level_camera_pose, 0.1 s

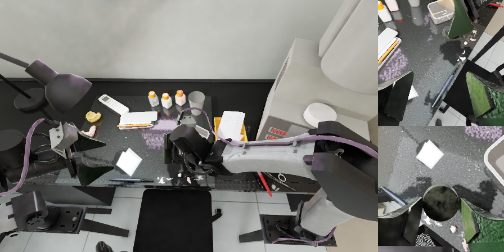R -78 577 287, -54 60 58, 84 43 34, 60. L -261 463 227, 82 32 48, 51 -3 -86, 87. Camera 645, -2 82 57, 100 3 0
R480644322446560558584543534060 L435616307582532548551497414087

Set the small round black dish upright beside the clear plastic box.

R476632323431545557565572522045 L443611310586513549550494414087
